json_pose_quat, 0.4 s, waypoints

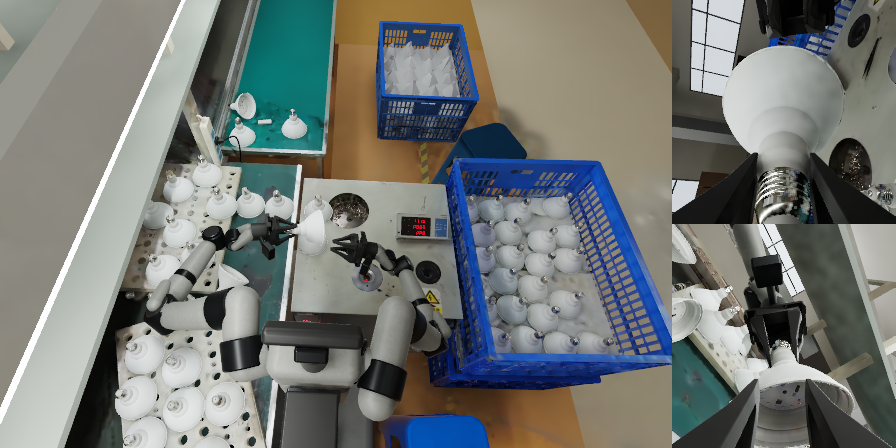R 383 -26 287, -2 98 21, 46 -18 87, 28. L 431 112 288, 23 -96 -18, -33 9 -94, 31. Camera -165 -33 1354, 51 1 -86, 5 -100 2
{"right": {"position": [0.383, -0.026, 0.287], "rotation": [0.192, -0.140, -0.611, -0.755], "gripper": 0.028}, "left": {"position": [0.431, 0.112, 0.288], "rotation": [0.020, 0.203, -0.739, 0.641], "gripper": 0.031}}

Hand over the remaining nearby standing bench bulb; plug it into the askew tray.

{"right": {"position": [0.383, -0.025, 0.288], "rotation": [0.193, -0.141, -0.613, -0.753], "gripper": 0.030}, "left": {"position": [0.393, 0.123, 0.331], "rotation": [0.043, 0.180, -0.638, 0.747], "gripper": 0.020}}
